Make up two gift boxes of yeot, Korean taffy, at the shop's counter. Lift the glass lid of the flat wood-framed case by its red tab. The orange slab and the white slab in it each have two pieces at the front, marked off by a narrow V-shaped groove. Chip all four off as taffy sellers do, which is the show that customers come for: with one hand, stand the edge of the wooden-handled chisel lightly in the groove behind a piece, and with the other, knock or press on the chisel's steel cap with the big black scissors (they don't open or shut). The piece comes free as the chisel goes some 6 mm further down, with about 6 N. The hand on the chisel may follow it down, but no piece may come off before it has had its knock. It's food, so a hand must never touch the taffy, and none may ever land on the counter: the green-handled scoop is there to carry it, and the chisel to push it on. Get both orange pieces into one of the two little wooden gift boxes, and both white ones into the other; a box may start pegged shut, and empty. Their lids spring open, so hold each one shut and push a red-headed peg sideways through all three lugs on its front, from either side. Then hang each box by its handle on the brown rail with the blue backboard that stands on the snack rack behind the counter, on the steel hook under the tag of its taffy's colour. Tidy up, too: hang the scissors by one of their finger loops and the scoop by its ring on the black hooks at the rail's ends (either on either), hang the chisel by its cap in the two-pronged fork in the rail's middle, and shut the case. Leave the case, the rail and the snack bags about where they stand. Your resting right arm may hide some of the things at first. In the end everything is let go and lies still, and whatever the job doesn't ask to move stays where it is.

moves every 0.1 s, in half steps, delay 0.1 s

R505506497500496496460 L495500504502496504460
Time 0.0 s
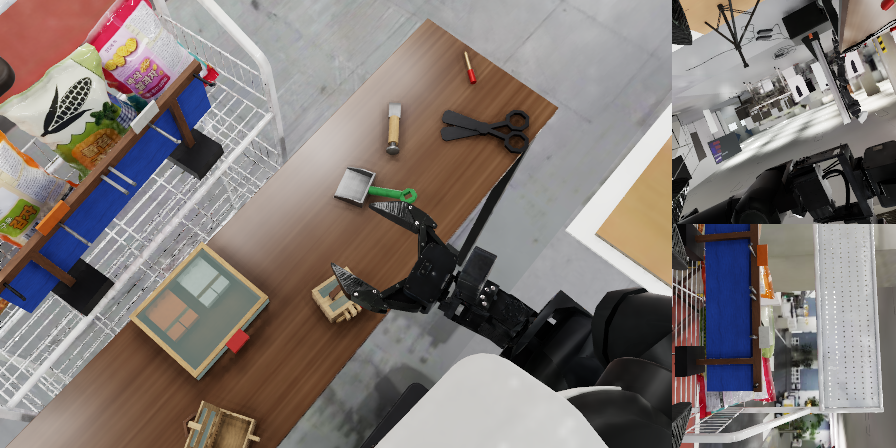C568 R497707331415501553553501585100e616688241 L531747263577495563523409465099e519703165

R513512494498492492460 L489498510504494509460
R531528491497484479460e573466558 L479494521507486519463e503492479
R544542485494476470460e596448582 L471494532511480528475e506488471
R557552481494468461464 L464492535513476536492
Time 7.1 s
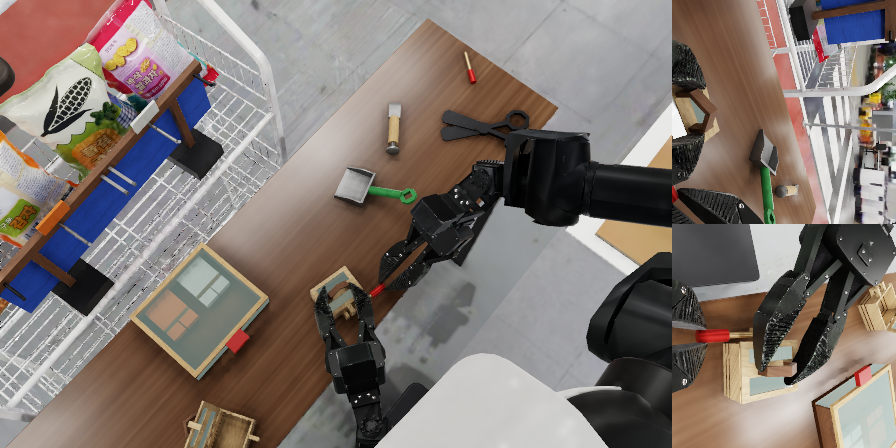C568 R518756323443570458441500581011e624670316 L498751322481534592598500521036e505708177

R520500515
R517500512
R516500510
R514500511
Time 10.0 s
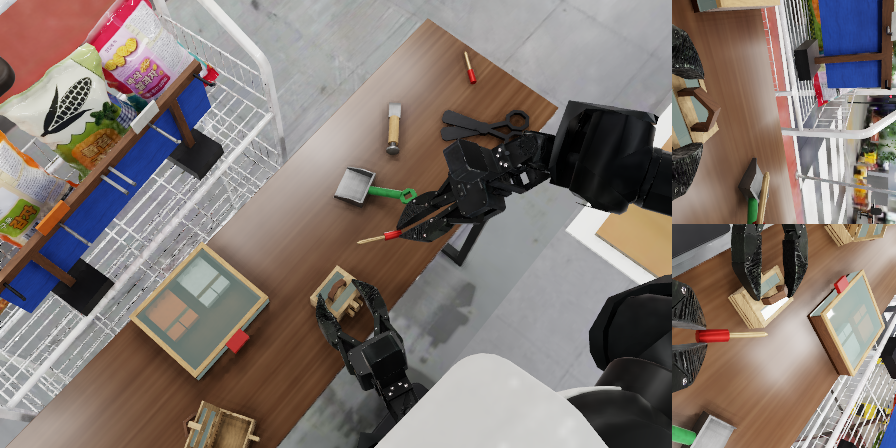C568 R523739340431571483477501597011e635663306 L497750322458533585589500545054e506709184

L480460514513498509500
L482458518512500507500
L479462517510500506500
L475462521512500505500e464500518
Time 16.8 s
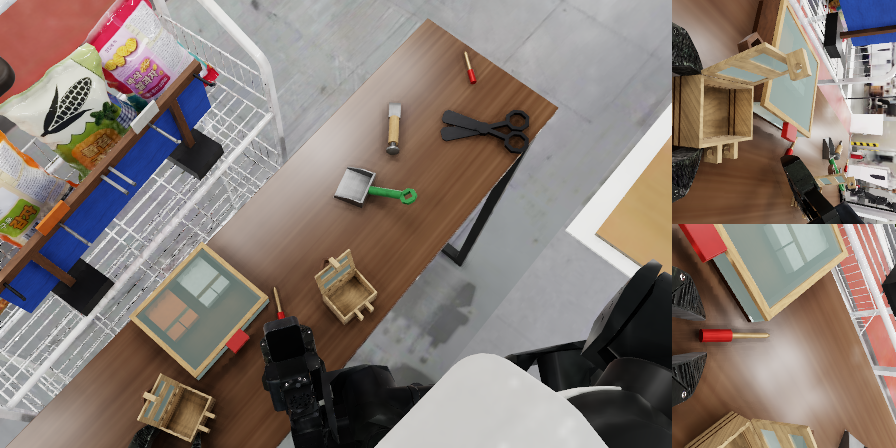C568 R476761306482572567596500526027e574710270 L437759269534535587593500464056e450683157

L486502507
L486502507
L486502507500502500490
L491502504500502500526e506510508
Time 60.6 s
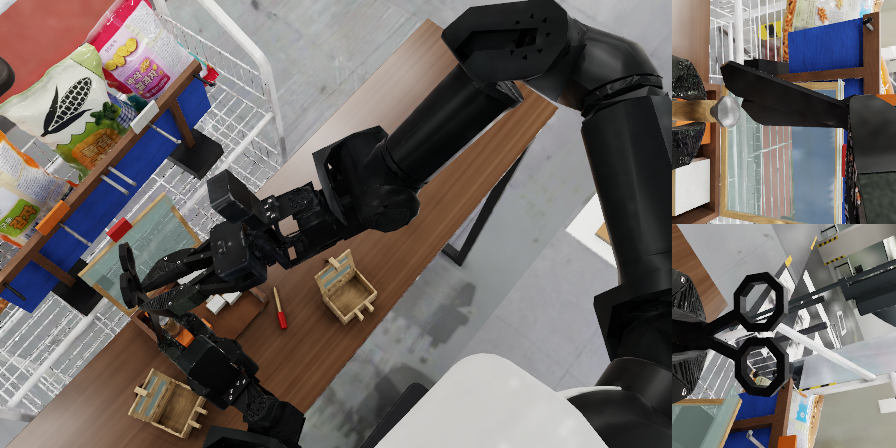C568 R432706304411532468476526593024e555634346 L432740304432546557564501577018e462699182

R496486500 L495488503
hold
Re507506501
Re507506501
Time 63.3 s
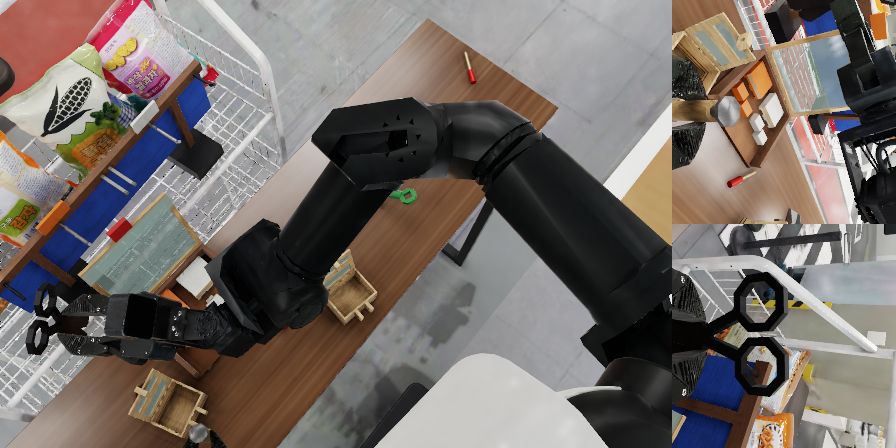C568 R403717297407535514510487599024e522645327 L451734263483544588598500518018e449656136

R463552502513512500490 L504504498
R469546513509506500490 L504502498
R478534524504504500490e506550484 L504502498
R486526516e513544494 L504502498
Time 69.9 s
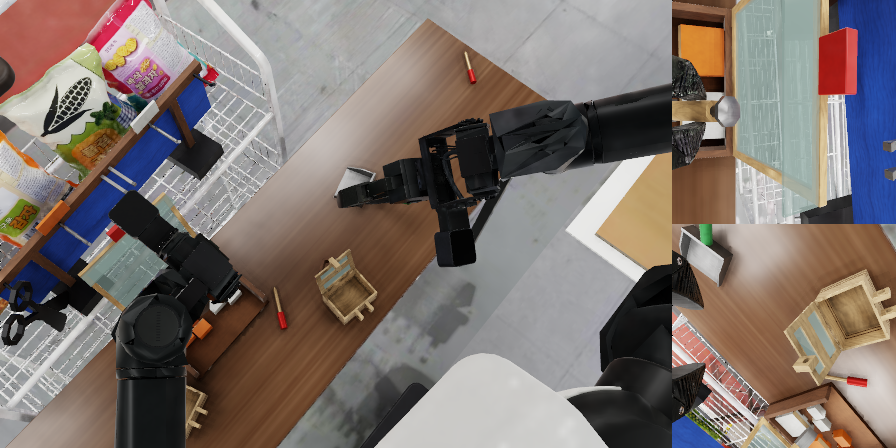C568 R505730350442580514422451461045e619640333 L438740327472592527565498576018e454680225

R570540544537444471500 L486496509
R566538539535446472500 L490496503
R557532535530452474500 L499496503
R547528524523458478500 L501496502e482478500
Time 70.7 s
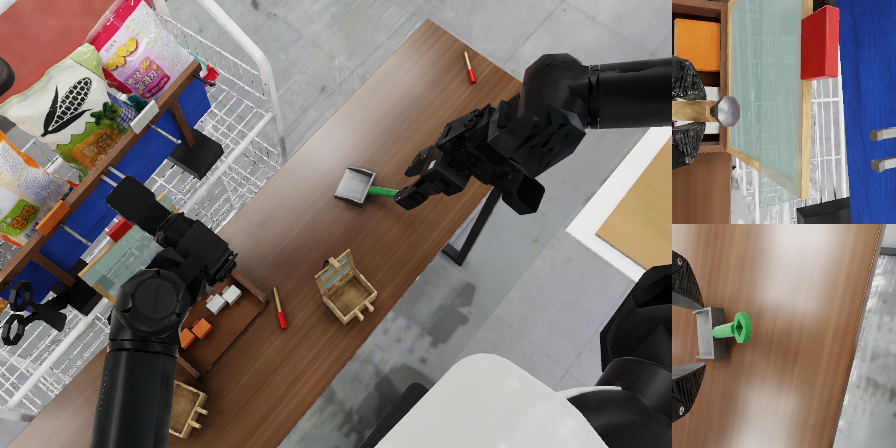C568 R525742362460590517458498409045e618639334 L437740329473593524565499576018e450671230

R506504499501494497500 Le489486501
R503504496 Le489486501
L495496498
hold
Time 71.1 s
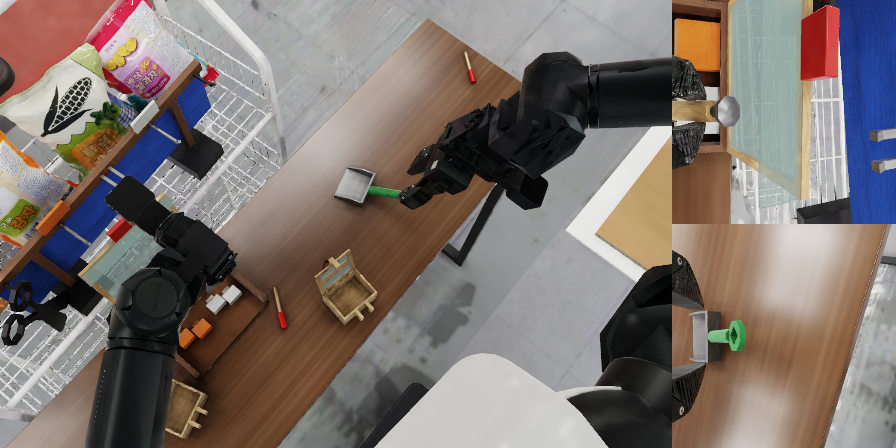C568 R526743363461591517461500408045e618639334 L437740329473593524565499576018e449670230

hold
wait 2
R498508501
R495516503
R492532502
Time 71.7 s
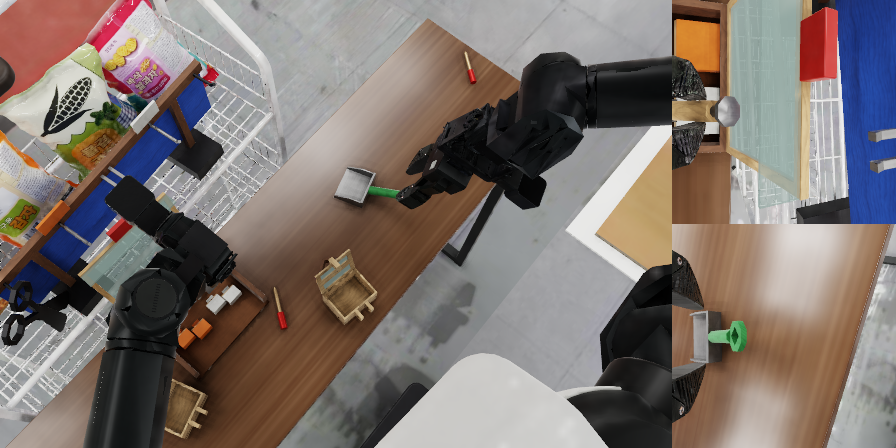C568 R526744363461590517461500408045e617639335 L437740329473593524565499576018e449670230

R492540502
R496536502
R496530502
R496524502
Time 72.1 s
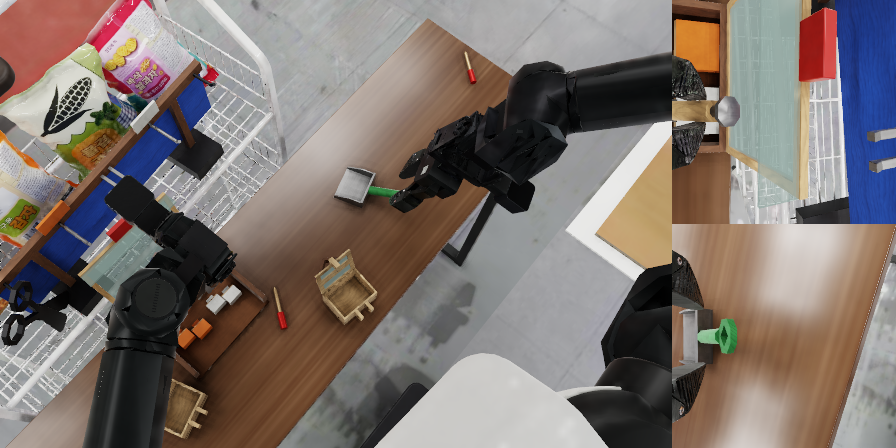C568 R523750364461590517461501408045e612638338 L437740329473593524565499576018e449670230

R498520501
R498518501
R497516499
R499512498
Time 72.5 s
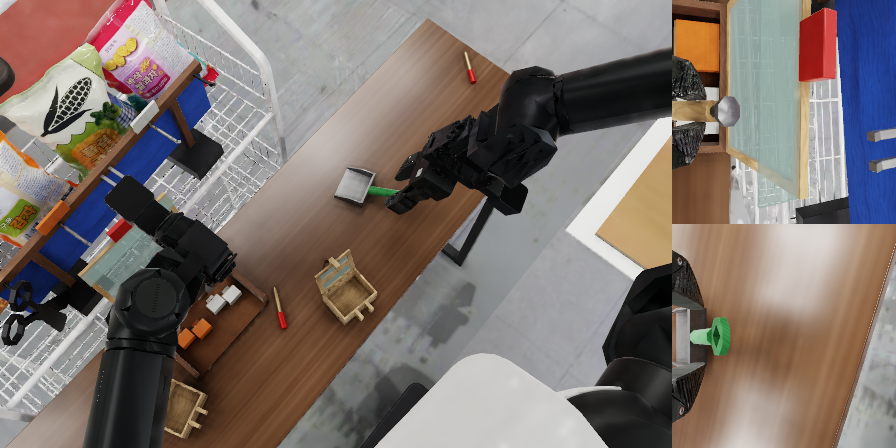C568 R522753365461590517461501408045e608638340 L437740329473593524565499576018e449670230

R500512500
R498514501
R500512500
R504506498498502501460
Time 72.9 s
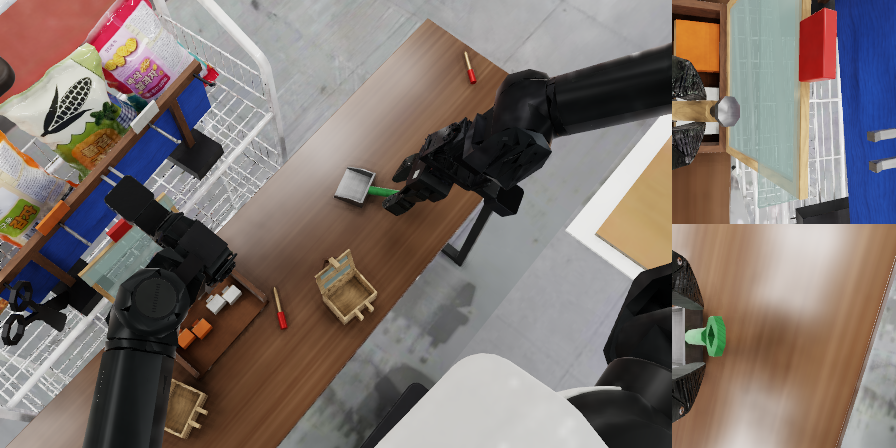C568 R521755365461590517461501408045e606638341 L437740329473593524565499576018e449670230

R502502499498502501460
R504502498500502500463
R504502498499500498483
R503502496499500498487
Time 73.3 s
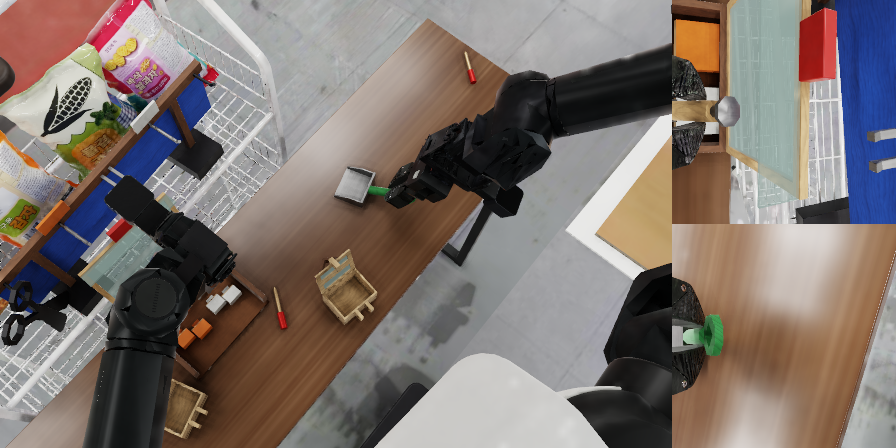C568 R521755365460590517461500408014e606638341 L437740329473593524565499576018e449670230

R503502496499500498487
R503502496500500500487
hold
R503502496
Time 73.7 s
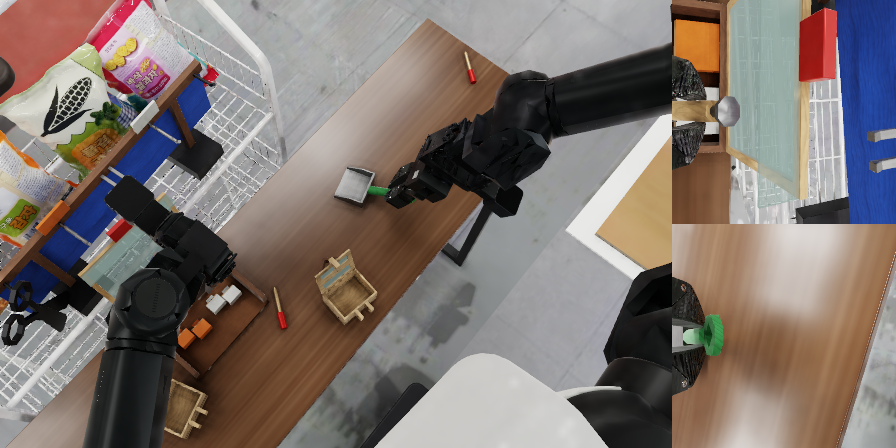C568 R521755365461590517461500408014e606638341 L437740329473593524565499576018e449670230

R504502498
R504502498
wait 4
R502488499
R502476499
R492446493
R477418489501502502490
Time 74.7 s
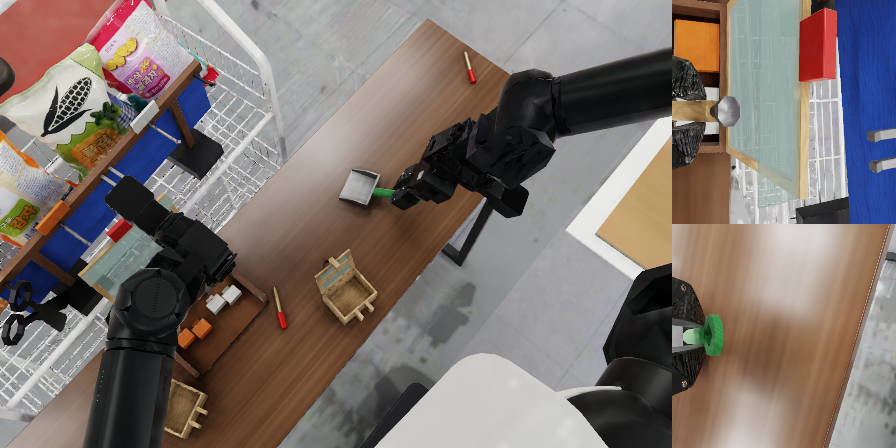C568 R523753364462591516461500408014e608638340 L437740329473593524565499576018e449670230

R455402466502504504490
R444402449502506504490
R435410425499506503490
R430418416500508500490
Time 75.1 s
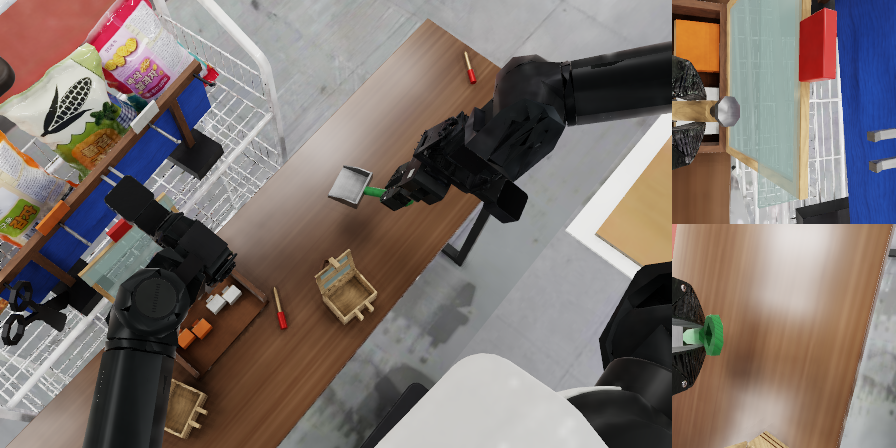C568 R517737355464592517456500410014e610635339 L437740329473593524565499576018e449670230

R423430406500508500490
R423440402501508502490
R423458397500508500490
R425474392499508498490
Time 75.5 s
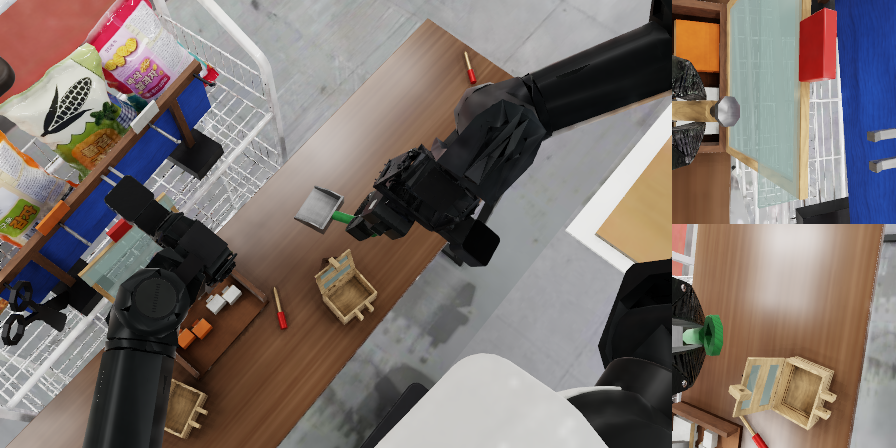C568 R503725337466592520448500414014e597631344 L437740329473593524565499576018e449670230

R425492392500508500490
R426506389498510501490e352488512
R429526390497510499490e341506498
R432540397499508498490
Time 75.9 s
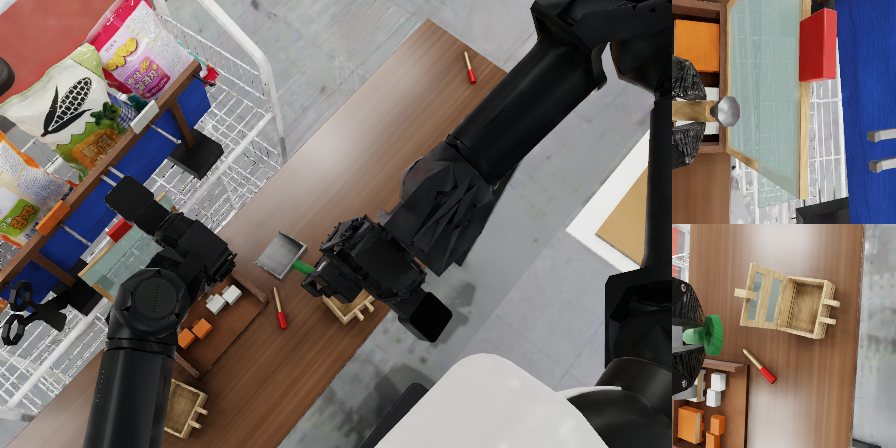C568 R488724315468592522441499419014e571629348 L437740329473593524565499576018e449670230

R441556411499508498490
R445560424497508499490
R464564458499506498490
R474562484
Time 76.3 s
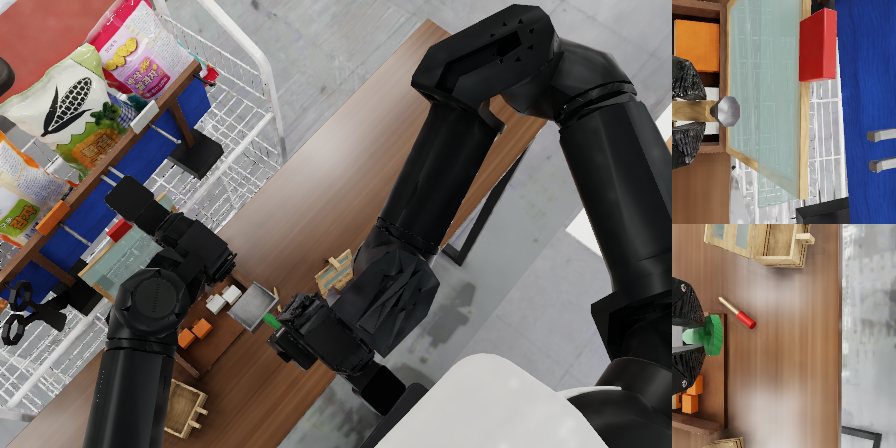C568 R477735299471593523437500422014e546637343 L437740329473593524565499576018e449670230

R486562503
R491560509
R494544510
R494528505
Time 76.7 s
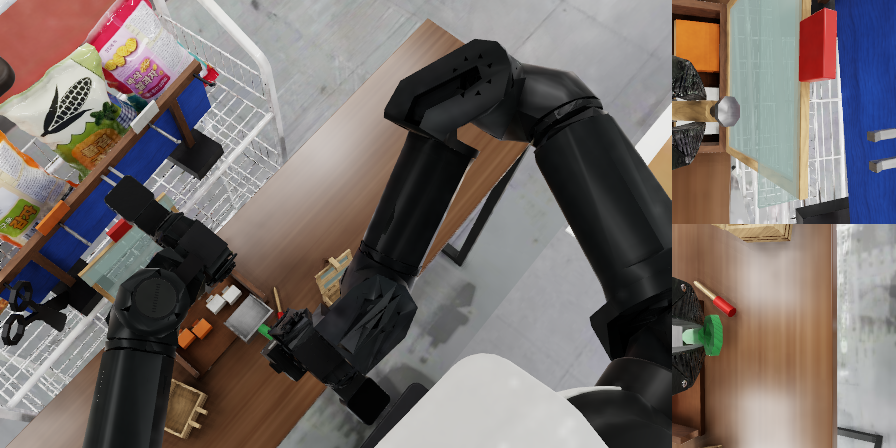C568 R475747299472593523437500423014e541644341 L437740329473593524565499576018e449670230

R494512501
R496502500
R496498500
R495496498
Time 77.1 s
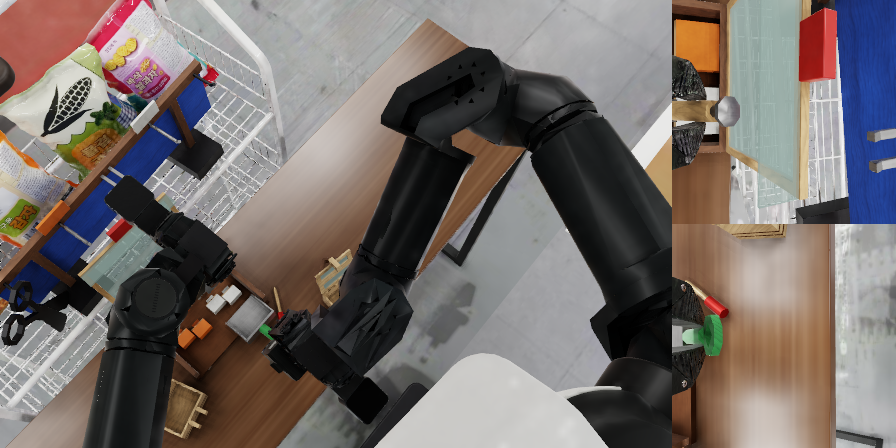C568 R475750299472593524436501423014e540645340 L437740329473593524565499576018e449670230

R495496498
R495496498
R495498498
R495498498
R496498500
R496498502
R496498500
R496498500
R496498500
R497498499
R497498499
R497498499
R491500504496502497490 L496508502501500502490
R485502510494502492490 L493514504501500506490
R480500514 L496522502
R481502516 L504526500
R486504511 L504524498e495490503
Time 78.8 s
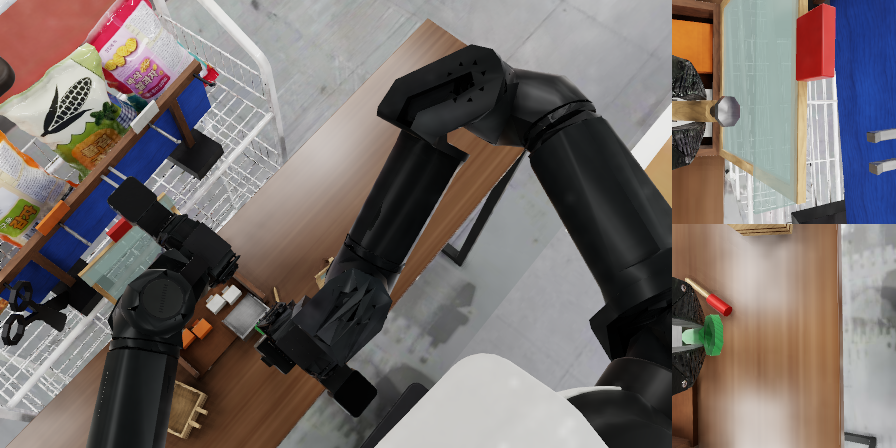C568 R472751301475595521436501423014e539644340 L436742330470592524565501576018e449670230

R487502511 L502520499e492486502
R487500502 L496508497
R488498493 L499504498
R487498495 L506502495
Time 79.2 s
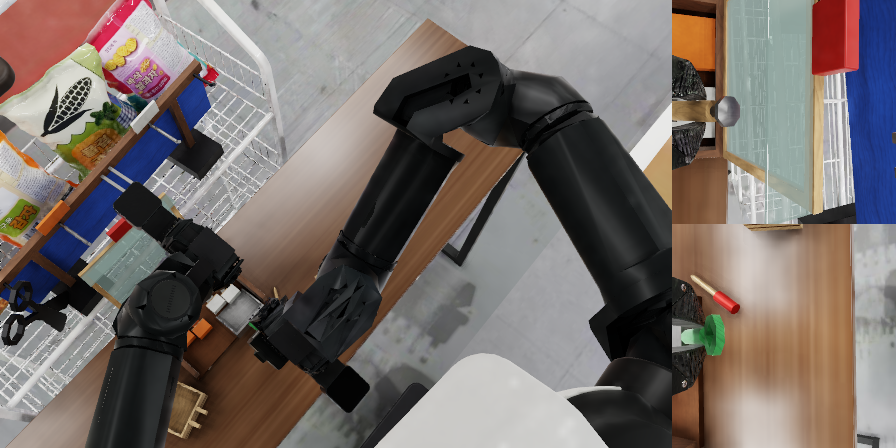C568 R470751302475595521436501423014e538644339 L436745329470592524565501576018e448669230

R488500503 L512502492
R491500509 L516504488
R490498507 L517504485e488498488
R493498508 L517504485e487494486
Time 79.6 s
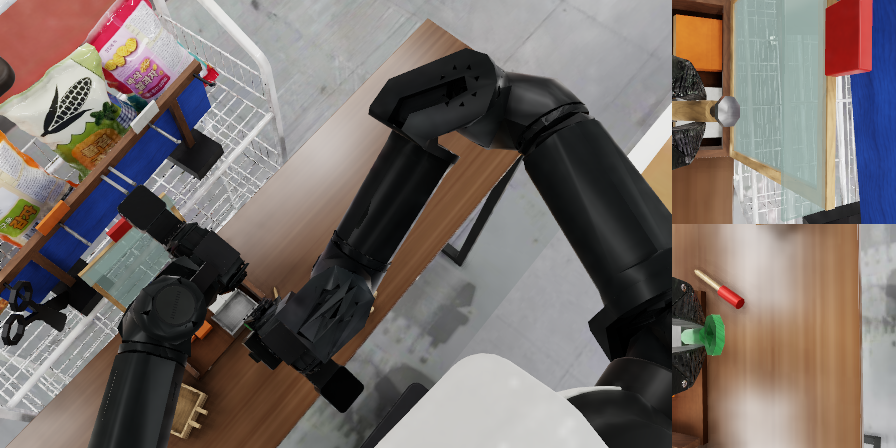C568 R468752302475595521436501423014e537644339 L438745328470592524564501577018e448669228

R494498510 L517502485
R495498509 L514498489
R497498508 L516500488
R496498506 L514504489
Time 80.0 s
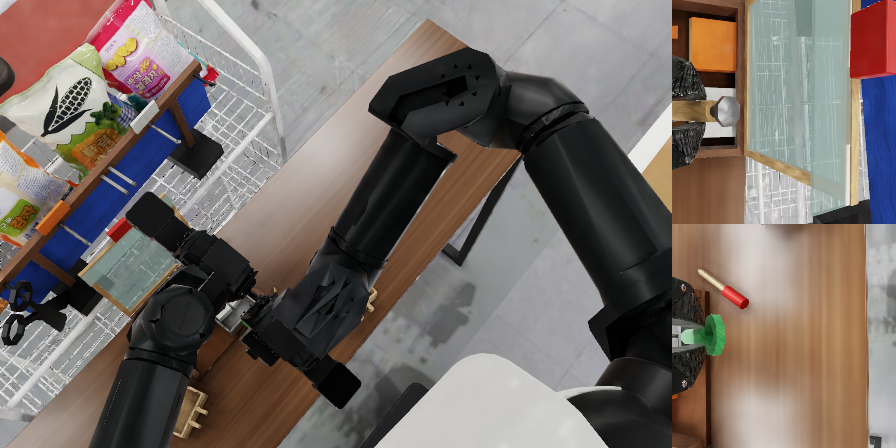C568 R467752303475595521436501423014e537644339 L441744326470592524565501576018e446669226

R497498504 L512504492
R501500502505500506490 L499494503e491480504
R504500498508500512490 L487486511e488470512
R511504495505500506490 L481484511
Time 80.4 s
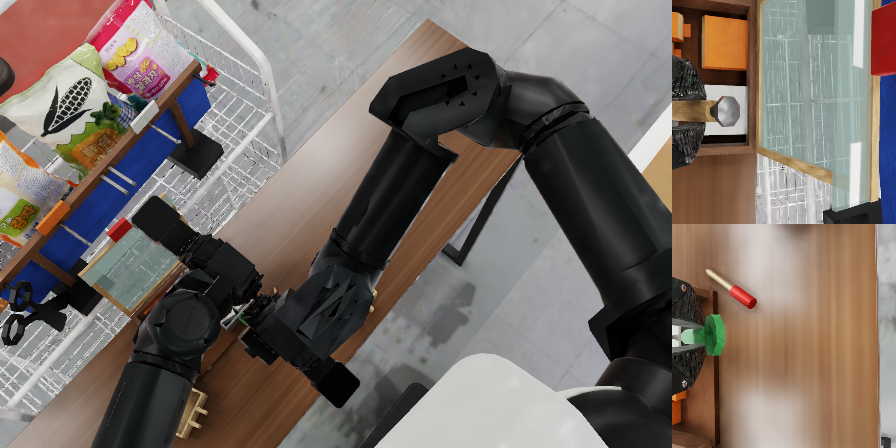C568 R466751304472593524436500423014e537644339 L443744325471593524565501576018e445668226

R511502495504500505490 L483486511
R505498497506500508490 L492490511
R510502493506500508490 L488486512
R512504492504500505490 L492488511
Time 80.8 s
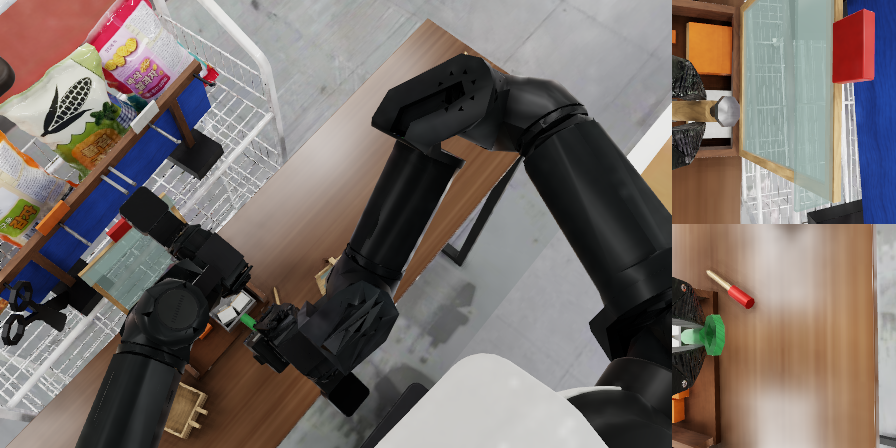C568 R467751303467591527436500423014e538646339 L439742326470592524565501576018e444665227

R508502494504500503490 L495492509e495478507
R505496496 L495492509e495478507
R506494495504500503490 L488490508
R506494495504500505490 L489492510
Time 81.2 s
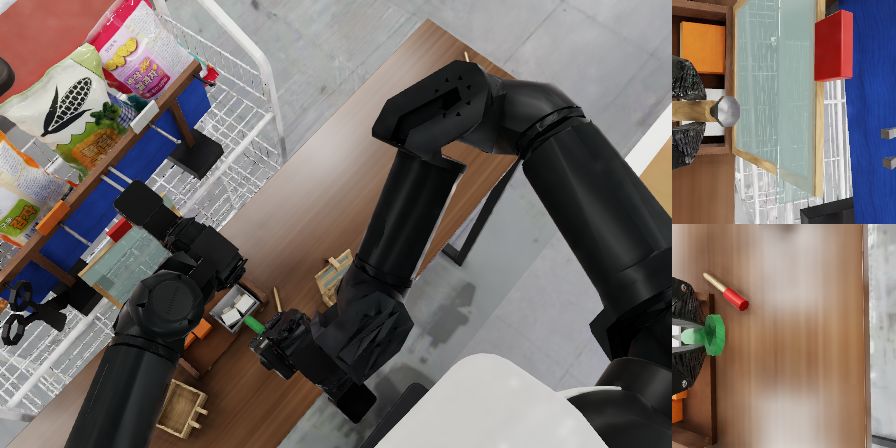C568 R469751302465589530436500424014e538647338 L438740328470592524565501576018e444662229

R505496493 L495496507
R505500496 L498496505
hold
hold
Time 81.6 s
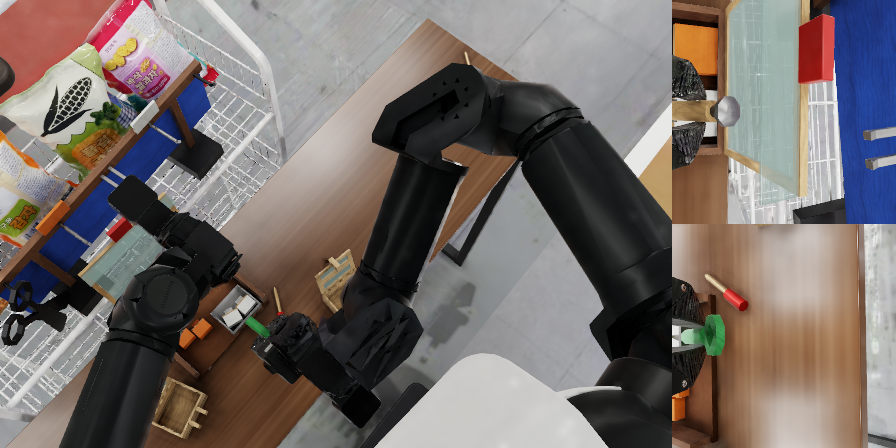C568 R470750302464588531435501424014e538648338 L437739329470592524564501576018e443661230

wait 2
R505488496501500502490 L489502486
R512476492 L476502469
R530466483502496504490 L452502443
R545458478502494504490 L443504428
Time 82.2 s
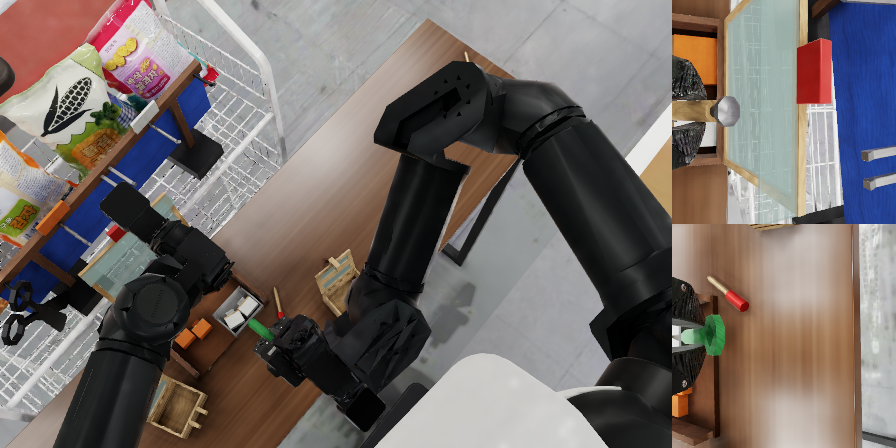C568 R471747300462587532436500423014e539647339 L433738325470592524565501576018e441661226

R574470469500488500490 L450504440
R587480469500484500490 L467504460
R603488474501484497490 L489502483
R607488477499484498490 L496504491
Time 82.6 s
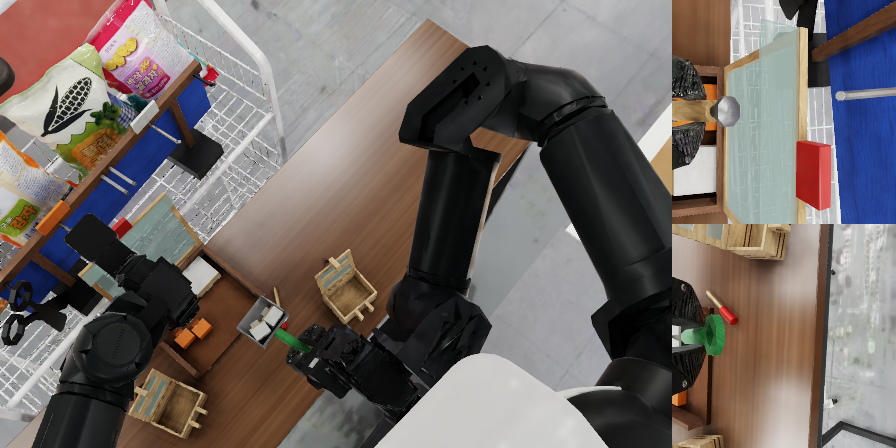C568 R485741295458586529443500418014e546645342 L425739315470592524565501576018e435660217

R607484490499488498490
R609484500499492498490
R604480516499504498490
R601478529500514496490
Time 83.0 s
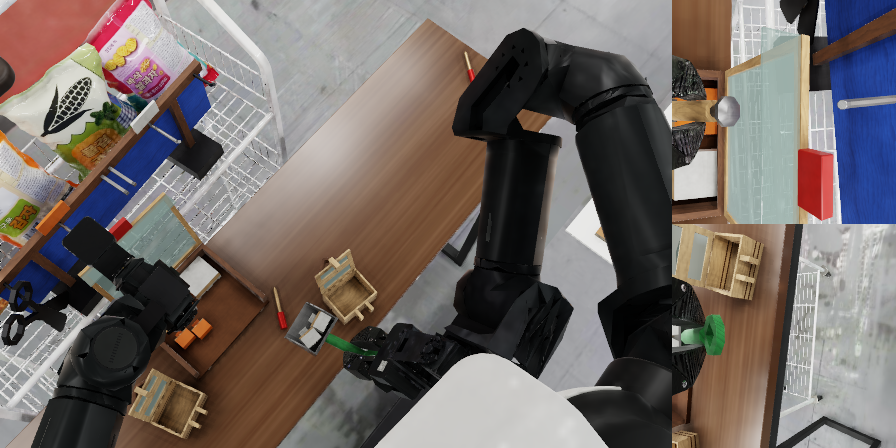C568 R506737294455586526449500414014e560643347 L425739315470592524565501576018e435660216

R579478535499520498490
R567480536499524498490 Le496488502
R545486529499518498490 Le496488502
R527490518499512498490 L497496499
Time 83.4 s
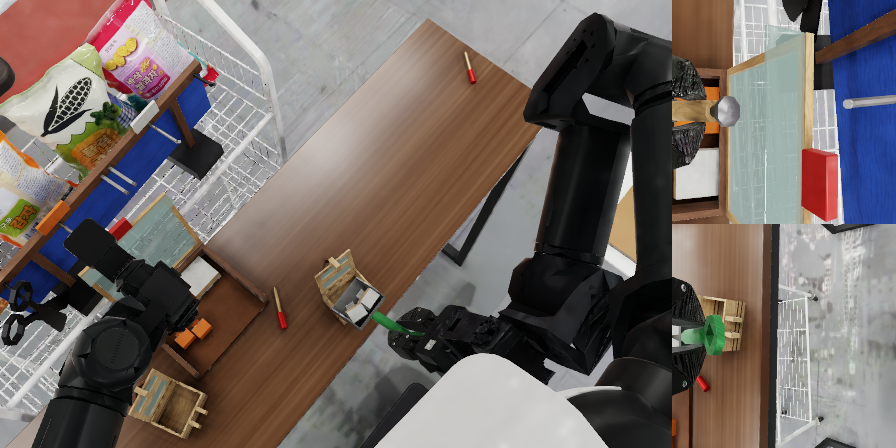C568 R521733300461586532438500422014e578641348 L425739315471592524565501576018e435660216

R509494509 L496496502
R504498503
hold
hold
